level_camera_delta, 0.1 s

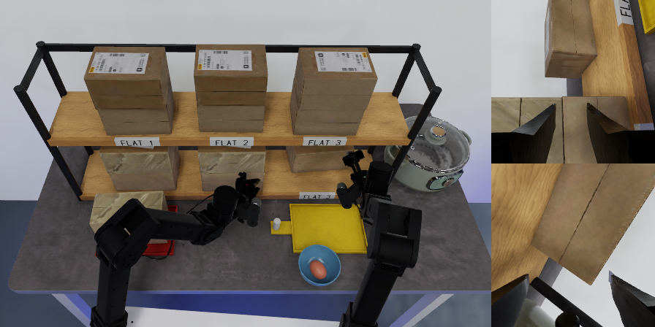R 364 972 751, -7 41 91, -46 -82 34, 82. L 53 951 652, 57 26 78, -3 95 -30, 30. Camera 1084, 2 79 61, 100 -2 0

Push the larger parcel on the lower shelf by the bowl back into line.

R503500489501500511489 L530507514499493504501
